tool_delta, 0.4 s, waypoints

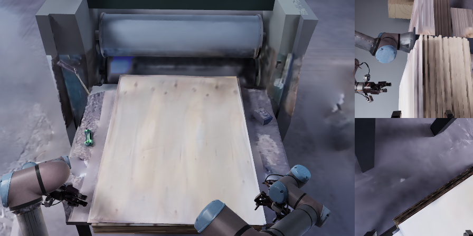R 408 1332 863, -30 95 1, -82 -26 51, 88. L -437 1403 980, 95 12 -29, -12 99 1, 47. Camera 1494, 1 66 75, 100 -1 0

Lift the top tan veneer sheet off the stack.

R502498516500501502500 L500499506500500500499
